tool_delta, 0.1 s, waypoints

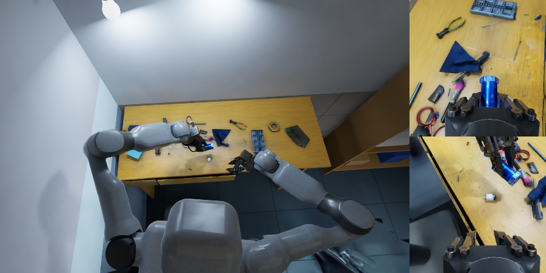R 131 1192 374, -43 88 19, 43 1 90, 36. L 17 1205 492, 48 87 13, 26 0 -97, 32. Camera 1289, 0 91 42, 100 0 0

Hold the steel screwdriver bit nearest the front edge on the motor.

R535480529500500499499 L471477477492500515468
